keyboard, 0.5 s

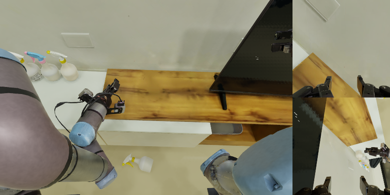R 378 280 367, -74 49 47, -53 0 -85, 55. L -145 597 443, 19 30 93, 70 -71 9, 51. Camera 1187, 2 85 53, 100 -2 0

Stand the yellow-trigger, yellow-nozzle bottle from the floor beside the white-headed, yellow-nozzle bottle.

R> x1 L> d108 f57 s99 k13 e15 l15 x1
